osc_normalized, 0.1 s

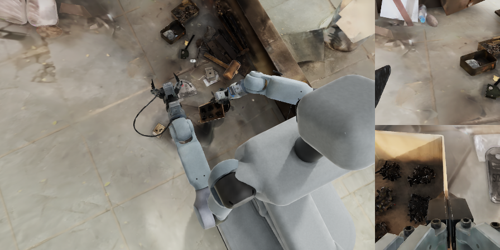R 386 37 127, 20 63 -75, 98 -11 17, 2. L 539 222 364, 96 -12 -26, -13 -99 -3, 101. Camera 63 314 1439, 20 -8 -98, -44 -90 -1

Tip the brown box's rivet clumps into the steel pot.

[0.114, -0.091, 0.040, -0.061, -0.027, 0.140, 1.00, 0.000, 0.000, 0.000, 0.000, 0.000, 0.000, -1.00]
